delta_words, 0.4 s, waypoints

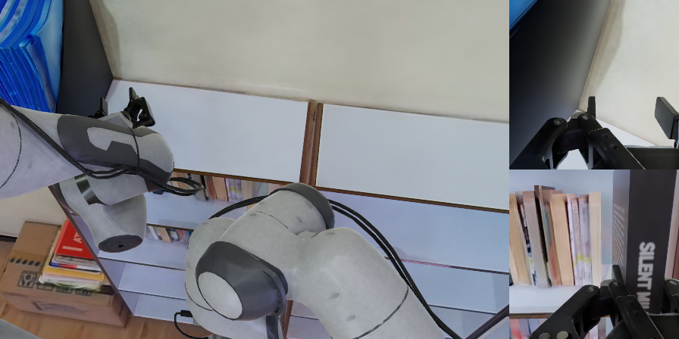R -16 1079 459, 14 0 99, 99 0 -14, 28. L -274 779 683, -18 9 98, 95 -26 19, 59. Camera 1210, 0 84 55, 100 0 0

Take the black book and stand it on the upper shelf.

R right 10 down 7 away 81 tipaway 0 close 28 L right 0 close 1
